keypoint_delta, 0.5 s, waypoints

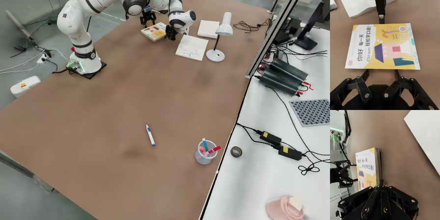R 59 845 1376, -45 76 46, 53 65 -55, 0. L -78 854 1521, 29 91 -30, -73 0 -68, 88. Camera 862, 5 80 59, 100 -6 0

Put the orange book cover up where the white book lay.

R492499507504505498499499503 L507501492496500497504500502
